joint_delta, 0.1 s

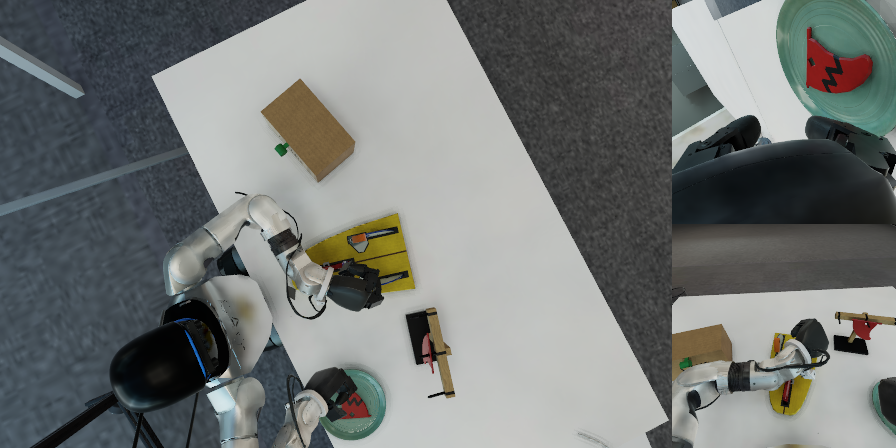R joints -25 -125 68 -55 -73 -4 13, 163 -288 104, 17 -83 -52, 29 55 -78, 36, tips -24 59 122, -24 109 123, -53 48 55. L joints -58 25 -77 -10 80 28 -30, 340 -37 130, 61 17 -78, 34 -94 7, 32, tips 25 61 121, 29 109 118, 58 47 55. Camera 298 64 1049, 2 4 -100, 92 -40 0

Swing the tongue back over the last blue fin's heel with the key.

R500500500500500500500505t500501500i500499500m500500500 L503498546481481551405508t500500500i500500500
